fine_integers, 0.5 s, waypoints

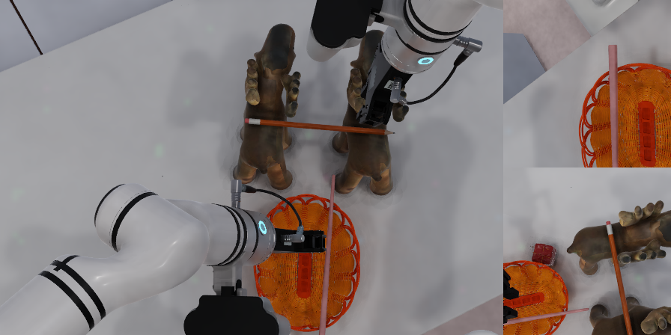R 383 -201 219, 7 11 -99, 77 -64 -1, 24. L 290 -78 120, -7 -49 -87, 49 74 -45, 23. Camera 141 74 1002, 29 -15 -95, -46 -89 0
38270,-20065,21901,-27779,-13089,-1676,2393,29048,-7766,12009,7812,28741,-7746,2251

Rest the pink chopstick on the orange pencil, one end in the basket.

38241,-20217,22000,-27811,-13051,-1661,2408,28828,-9224,11291,8180,28955,-7699,2324
